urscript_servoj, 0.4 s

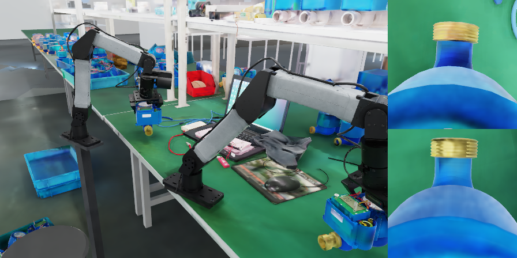R joints -87 130 122 -72 -14 -53, 67 -789 120, 25 -15 -96, -54 -84 -1, 92. L joints -46 98 73 -72 -26 -106, 244 164 114, 23 39 -89, 85 -53 -2, 93. Camera -626 -832 544, 72 59 -37, 64 -77 0
servoj([-1.5135, 2.2715, 2.1327, -1.2607, -0.2404, -0.9223]) # right
rq_move(16) # right
servoj([-0.8028, 1.7182, 1.2725, -1.2619, -0.4473, -1.8432]) # left
rq_move(15) # left

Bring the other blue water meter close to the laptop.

servoj([-1.5127, 2.2755, 2.0202, -1.1661, -0.2387, -0.9218]) # right
rq_move(121) # right
servoj([-0.8034, 1.7387, 1.2065, -1.1805, -0.4479, -1.8515]) # left
rq_move(121) # left
